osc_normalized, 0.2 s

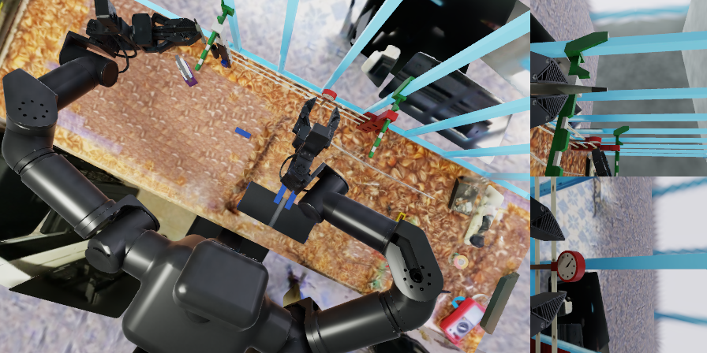R 551 -18 236, 90 8 -42, 8 -100 -2, 60. L 527 391 281, 57 -82 -3, -82 -57 -4, 12. Camera 295 32 996, -1 -1 -100, 52 -86 0

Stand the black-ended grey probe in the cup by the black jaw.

[0.000, 0.003, 0.000, -0.001, -0.001, 0.000, -0.17, 0.015, -0.011, 0.003, -0.013, 0.003, -0.006, 1.00]
